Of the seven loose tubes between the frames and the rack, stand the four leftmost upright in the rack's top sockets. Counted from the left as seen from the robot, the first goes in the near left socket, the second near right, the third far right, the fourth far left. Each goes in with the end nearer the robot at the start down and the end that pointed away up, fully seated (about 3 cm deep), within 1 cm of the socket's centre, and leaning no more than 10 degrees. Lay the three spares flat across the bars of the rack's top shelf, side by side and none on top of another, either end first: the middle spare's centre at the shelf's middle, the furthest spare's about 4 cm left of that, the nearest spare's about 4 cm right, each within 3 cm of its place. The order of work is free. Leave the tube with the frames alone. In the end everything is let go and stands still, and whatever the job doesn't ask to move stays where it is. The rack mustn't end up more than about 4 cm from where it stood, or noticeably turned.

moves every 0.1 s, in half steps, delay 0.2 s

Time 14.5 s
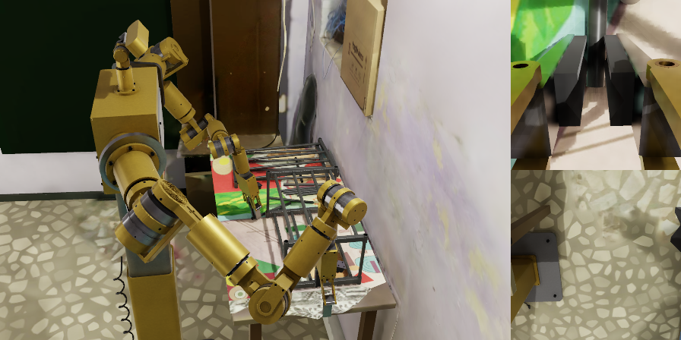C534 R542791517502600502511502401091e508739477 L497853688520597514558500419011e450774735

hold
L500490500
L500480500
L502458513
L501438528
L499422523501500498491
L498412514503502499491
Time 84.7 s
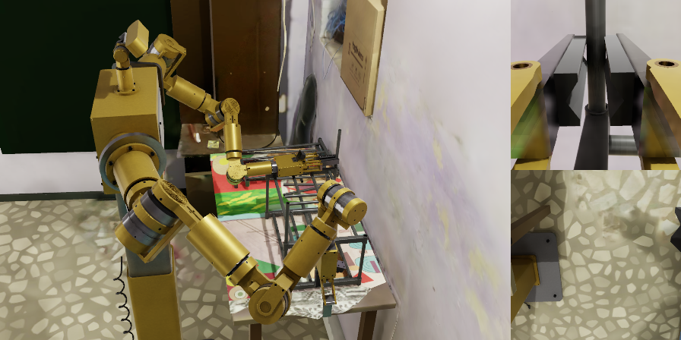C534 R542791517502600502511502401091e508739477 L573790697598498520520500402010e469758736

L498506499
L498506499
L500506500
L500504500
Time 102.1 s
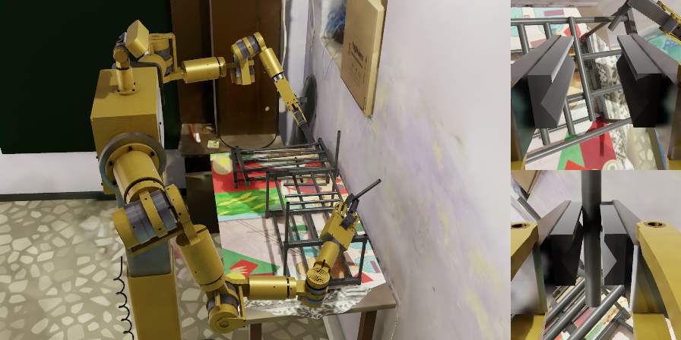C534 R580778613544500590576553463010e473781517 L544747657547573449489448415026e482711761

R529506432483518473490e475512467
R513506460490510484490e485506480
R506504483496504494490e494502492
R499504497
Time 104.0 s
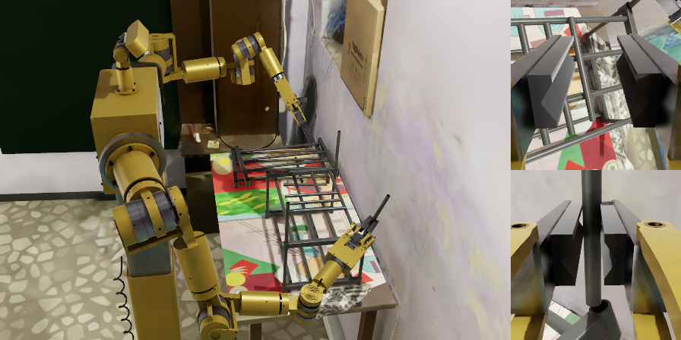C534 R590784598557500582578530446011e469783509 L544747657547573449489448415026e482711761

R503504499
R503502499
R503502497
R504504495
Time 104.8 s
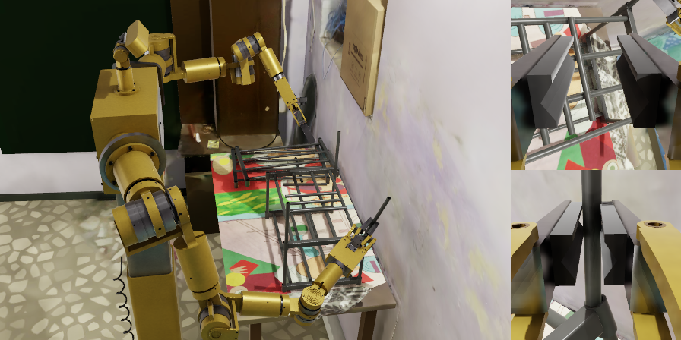C534 R590785598557500582578531446011e469783510 L544747657547573449489448415026e482711761

R487502508487500481490
R487504508487500481490
R489506509489500484490
R489506507490500486490
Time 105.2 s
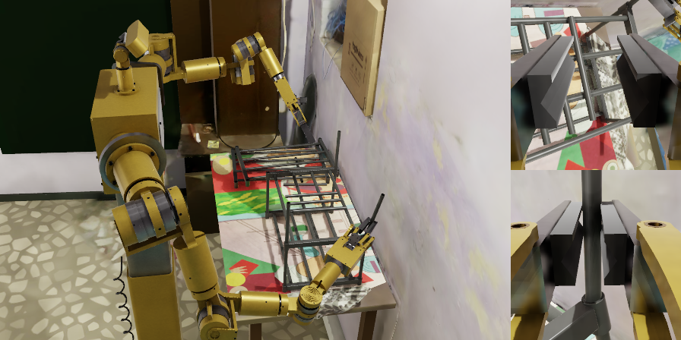C534 R588786599557500582582513444011e468784510 L544747657547573449489448415026e482711761

R490508505493500489490
R492510504494500492490
R494510504496500494490
R497508503
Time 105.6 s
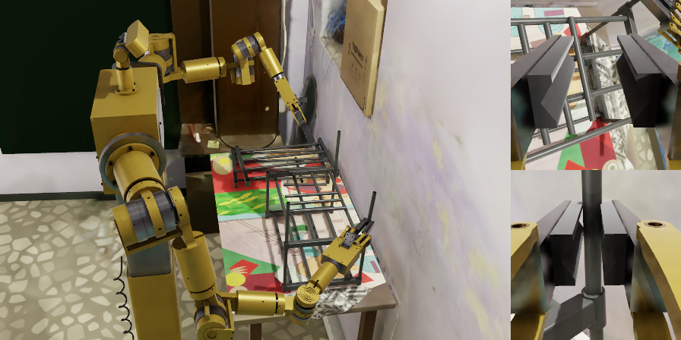C534 R587787600557500582582503443011e466784511 L544747657547573449489448415026e482711761

R497508501
R499508502
R499508502500500500490
R500508500
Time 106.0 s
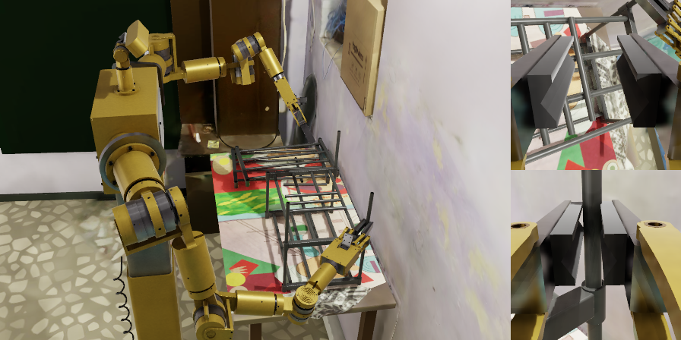C534 R587789600557501582582501443011e466784512 L544747657547573449489448415026e482711761

R500506500
R499506502
R499506502501498498490
R500504500
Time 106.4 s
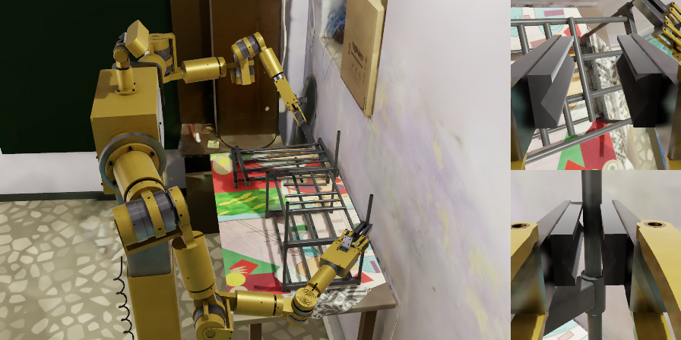C534 R586791600557501582582501443010e466784512 L544747657547573449489448415026e482711761

R500504500
R500504500
R500506500
R500506500
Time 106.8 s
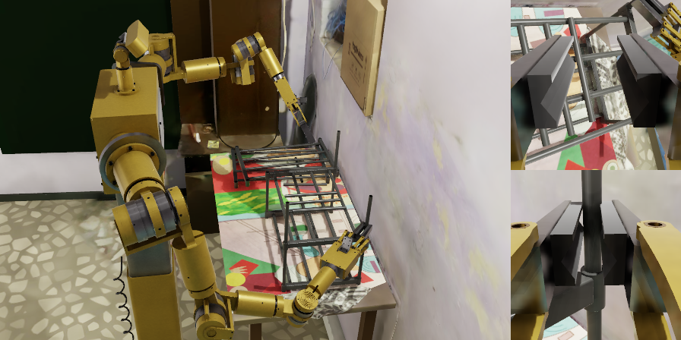C534 R586791600556500583583501444010e466784513 L544747657547573449489448415026e482711761

R499506502
R499506502
R500504500
R500506500
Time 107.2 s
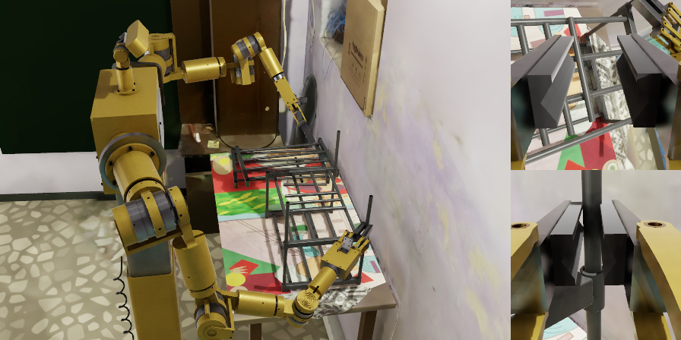C534 R587791601556499583583501444010e467784513 L544747657547573449489448415026e482711761

R500506500
R500504500
R500504500
R498504499
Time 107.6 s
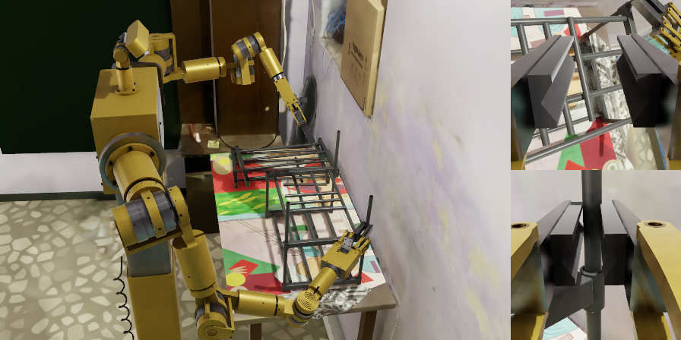C534 R587791601556499583583501444011e467784514 L544747657547573449489448415026e482711761

R498504499
R500506500
R500504500
hold
R500504500
R500504500498502499518
R498504499498502499518
R498506499499500502515
hold
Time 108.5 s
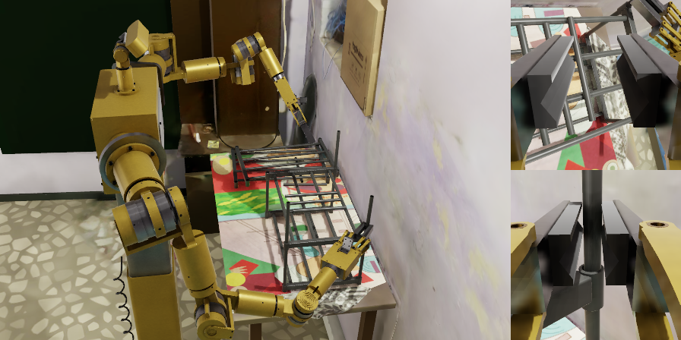C534 R587793600557500582582500443024e466784514 L544747657547573449489448415026e482711761

hold
hold
hold
R492486485
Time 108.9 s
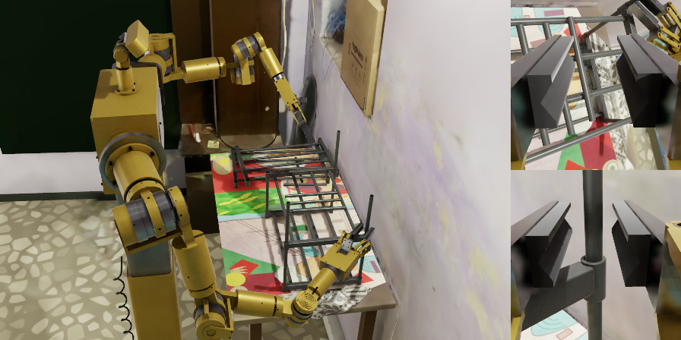C534 R586792600557500582582501443026e465785512 L544747657547573449489448415027e482711761

R485472470498500499500
R473456455
R464442448
R459436444
R460436443
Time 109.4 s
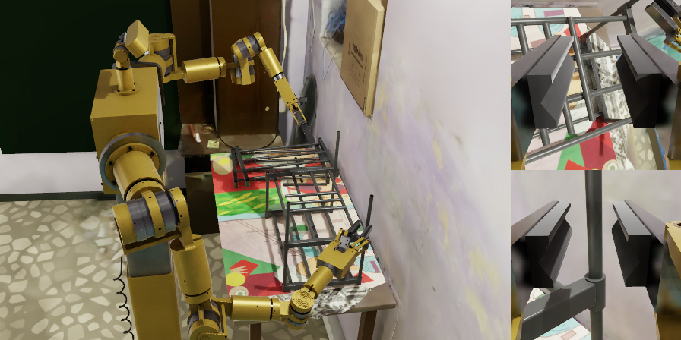C534 R581783593557500582582501443026e461786504 L544747657547573449489448415026e482711761

R476466465
R493496489
hold
hold
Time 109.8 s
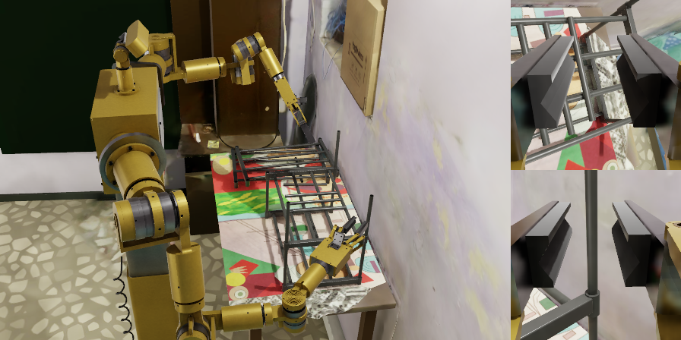C534 R577774585557500582582500443026e457786495 L544747657547573449489448415026e482711761

hold
L513528525508498503500e499506502
L539598591524492510500e493524508
L552674667540486520500e486546516
L537714714548484526500e480556523
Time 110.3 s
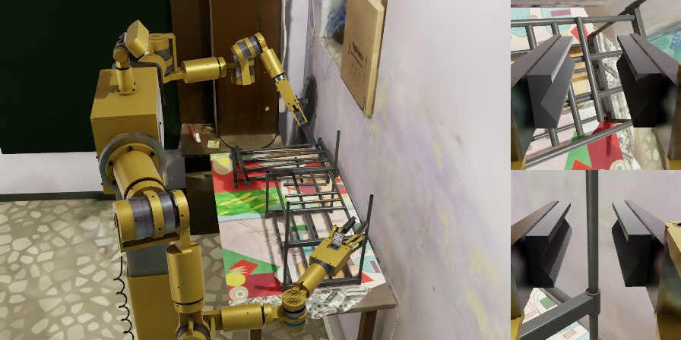C534 R577774586557500582582500443026e457786495 L548756665546578456491455411027e481714762

L504696706545488530500e479550520
L485634647530492523500e485534514
L490556562511496510500e494516506
L498512514
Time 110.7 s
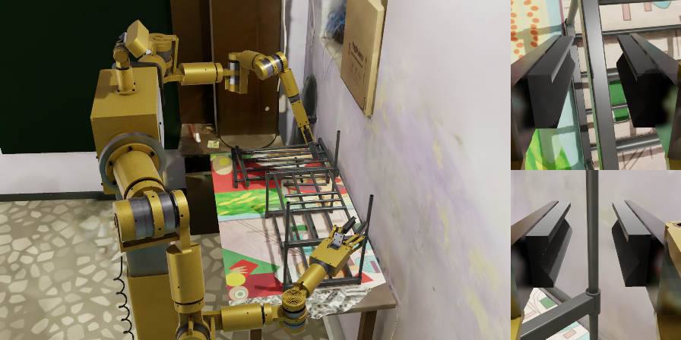C534 R577774586557500582582500443026e457786495 L551793704533594487504484401027e478721766

hold
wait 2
L501522511501500503500e498508499
L501582542505502510500e492530499
L492652588508504520500e481556500
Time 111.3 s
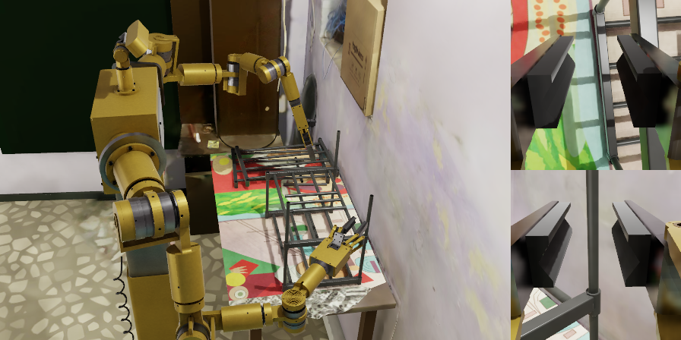C534 R577774586557500582582500443026e457786495 L552799708530594488504486401027e476726766

L470702629513502525500e472574503
L446712651517502527500e465576503
L434682642515502524500e468562502
L446620598511500516500e476542503
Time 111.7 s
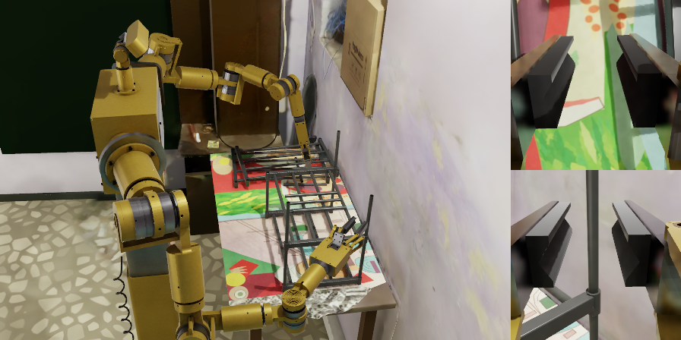C534 R577774586557500582582500443026e457786495 L546836733515599496501496400027e472736767

L470550541506498506500e489518501
L491512508
hold
hold
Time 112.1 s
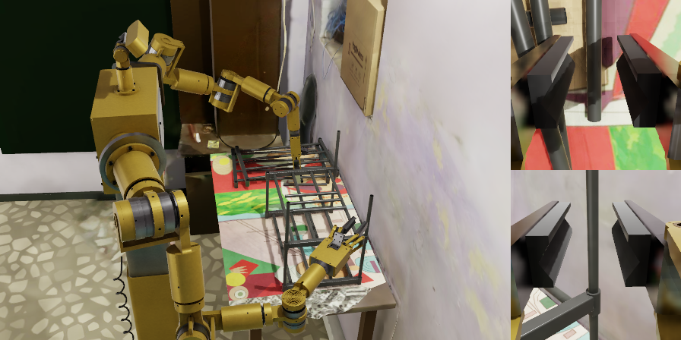C534 R577774586557500582582500443026e457786495 L541847743511599500502500400027e469741767

hold
L500502500499500502500
L500504500
L502504501
L499504496499502502500
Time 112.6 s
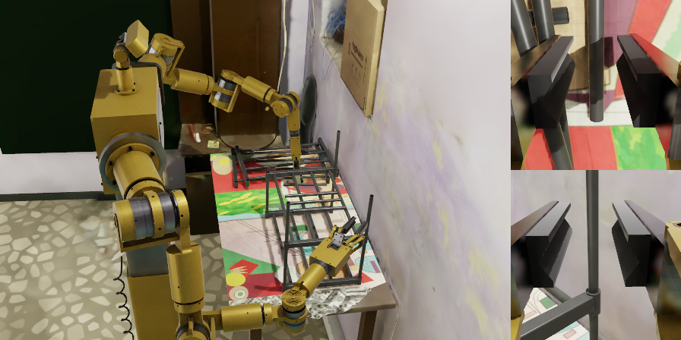C534 R577774586557500582582500443026e457786495 L541847744510599500502500400027e469741767

L499504497
L501504498499500504500
L501506498
L503504497
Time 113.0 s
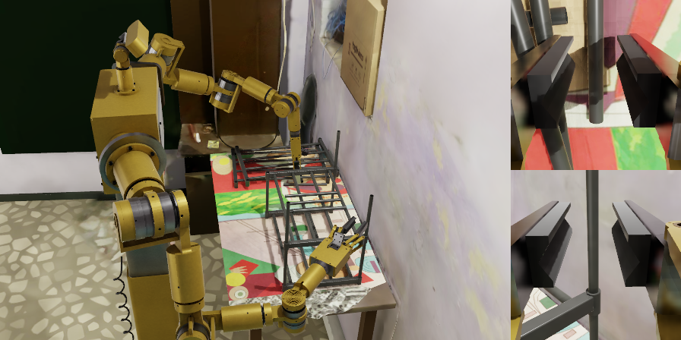C534 R577774586557500582582500443026e457786495 L541848743509600500501500400027e470742766

L501506498
L501506498501500503500
L499506497
L501504496499502504500
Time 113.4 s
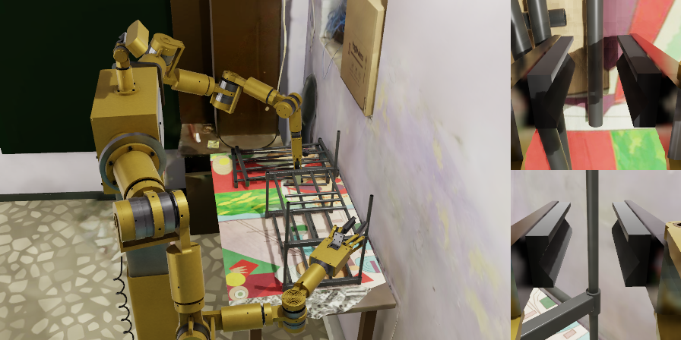C534 R577774586557500582582500443026e457786495 L541849743508600500502500400027e471741764

L501504498
L501502496
L499504496
L501506498499500502500
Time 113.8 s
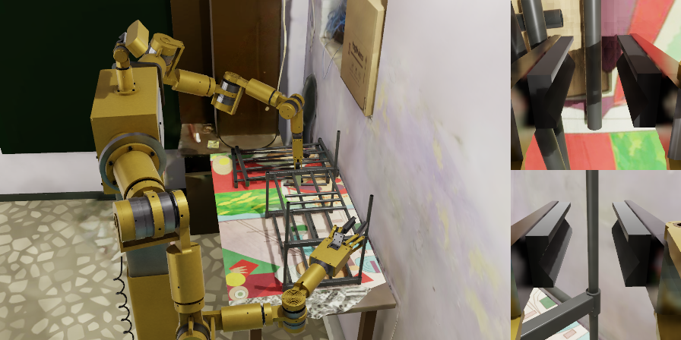C534 R577774586557500582582500443026e457786495 L542850743506600500501500400027e472741762

L501506498
L499506497501500504500
L499504497
L502502494
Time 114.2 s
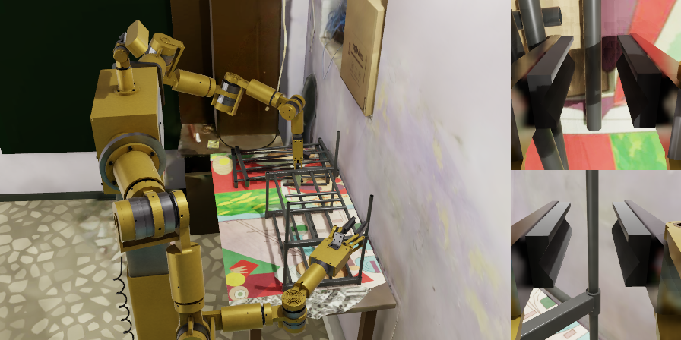C534 R577774586557500582582500443026e457786495 L541851743504600500501500400027e473742760

L501504496
L501506498499500504500
L501506498
L502504494
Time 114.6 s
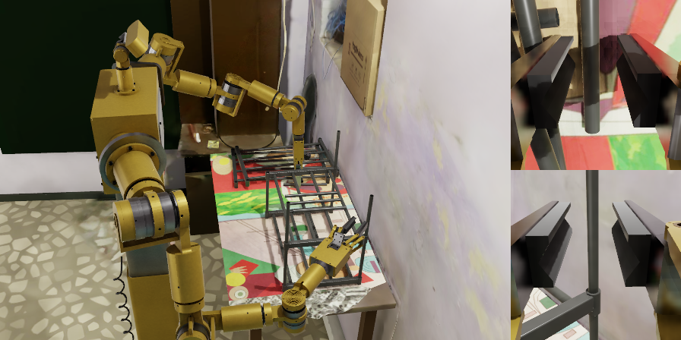C534 R577774586557500582582500443026e457786495 L541852743503600500501500400027e474742757

L499504496
L499504497499502502500
L501504498e510498476
L501506496499500504500
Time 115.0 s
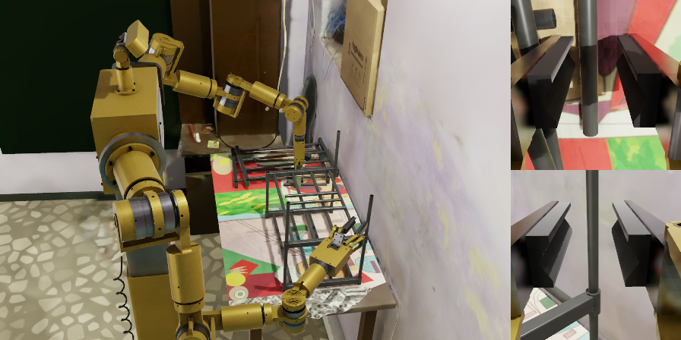C534 R577774586557500582582500443026e457786495 L541853742502600500501500400027e475741755

L499506496e511498474
L502500494
hold
hold
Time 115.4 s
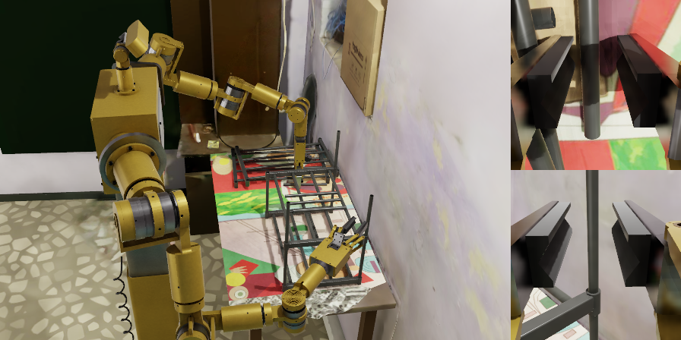C534 R577774586557500582582500443026e457786495 L541854742500600499501499400027e477741752

hold
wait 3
L500500500500500500474
L500500500500500500474
L500500500500500500485
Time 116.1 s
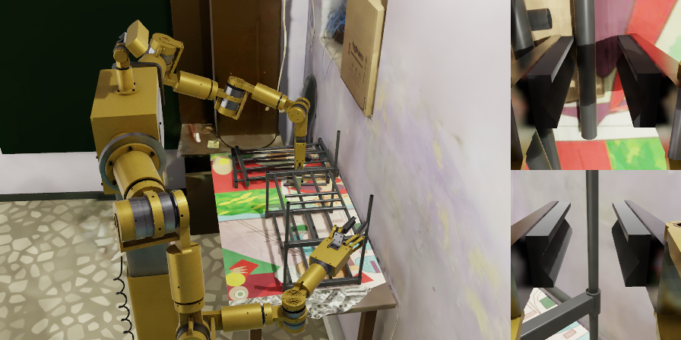C534 R577774586557500582582500443026e457786495 L541854742500600499501499400013e477741752

L500500500500500500490
L500500500500500500490
L500500500500500500490
hold
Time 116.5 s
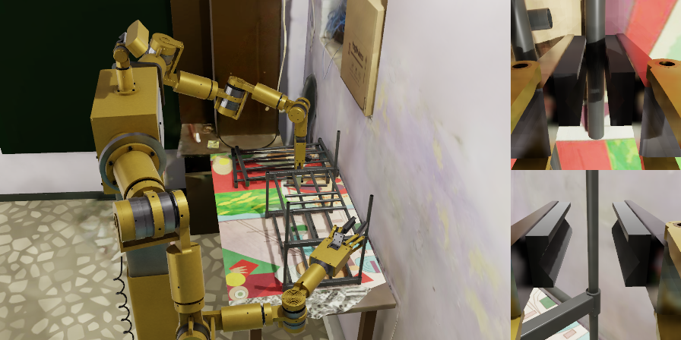C534 R577774586557500582582500443026e457786495 L541854742500600499501499400011e477741752

hold
L500490506
L500482513502498501490
L501458509
L501438503
L503428499489506490490
L499426496479512480490
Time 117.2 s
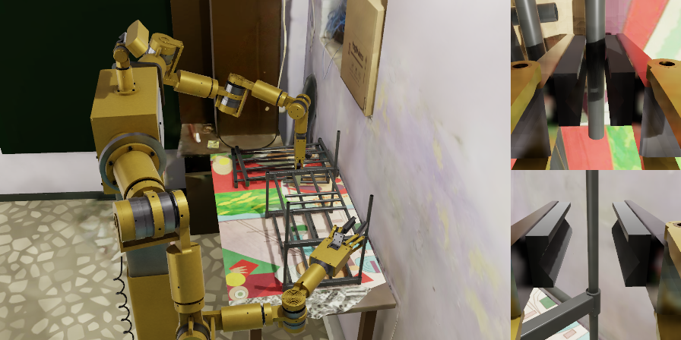C534 R577774586557500582582500443026e457786495 L541846742499600500501500400011e475739759

L492426506477512480490
L489426503477512480491
L489426496475510479490
L485430495477510482490
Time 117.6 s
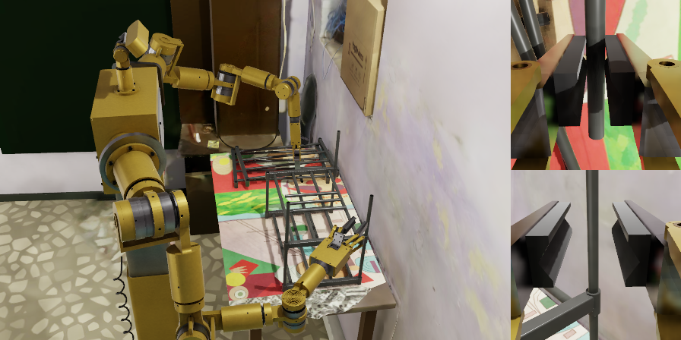C534 R577774586557500582582500443026e457786495 L540828739514597480489482402011e463736779

L482430492477512482491
L482432490477510480490
L480436483477510480491
L478438478477512482490
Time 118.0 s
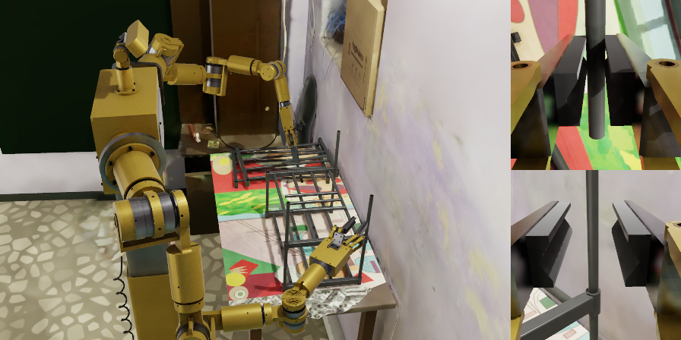C534 R577774586557500582582500443026e457786495 L537813734526588461476467409011e449735792

L476444471478510482490
L477444467477510482490
L472448463477512482490
L475450460477510482490
